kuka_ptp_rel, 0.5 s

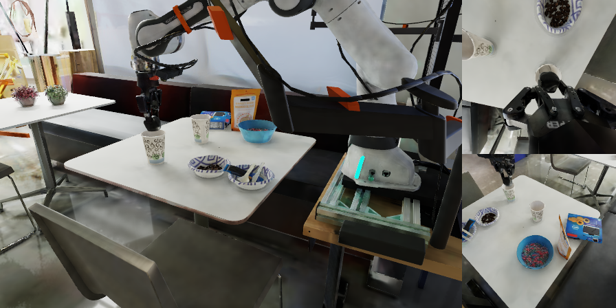R joints 23 40 -9 -78 6 118 -3, 702 200 169, -1 -1 -100, -26 96 -1, 49. Camera -62 979 464, 46 -81 -38, -87 -49 0

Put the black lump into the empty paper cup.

PTP_REL {A1 -0.03, A2 1.99, A3 0.09, A4 -0.66, A5 0.37, A6 2.68, A7 -0.22}
GRIP(8.9)
